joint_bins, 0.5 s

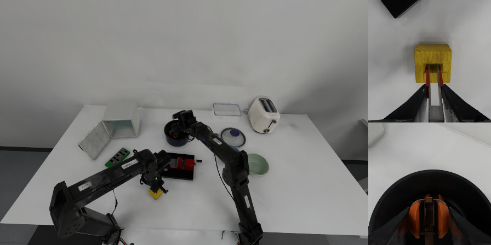R joints 33 130 120 -28 0 -3, 535 45 130, 63 44 -64, 58 -81 1, 39. L joints -43 83 68 -74 -1 -5, 178 133 95, -1 1 -100, -63 -78 0, 17. Camera -80 8 824, 68 -1 -73, 3 -100 3

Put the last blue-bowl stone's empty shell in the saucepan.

127 133 131 134 133 133 100 128 128 125 131 128 128 39
